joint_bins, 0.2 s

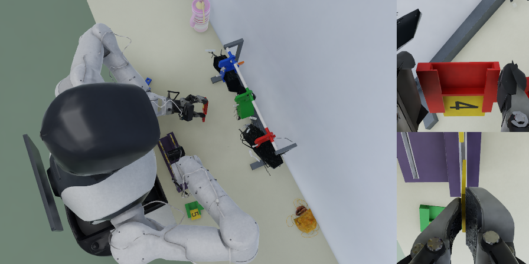R joints 18 -66 -43 -127 -9 13 56, 213 -100 104, 0 0 -100, 100 1 0, 2. L joints 47 -31 5 -117 81 51 -14, 393 149 163, 91 -36 -22, -41 -66 -63, 59. Camera 193 -221 1330, 11 23 -97, 92 -40 1

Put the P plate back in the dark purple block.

125 126 127 130 125 128 127 0 128 128 128 128 128 128 128 40
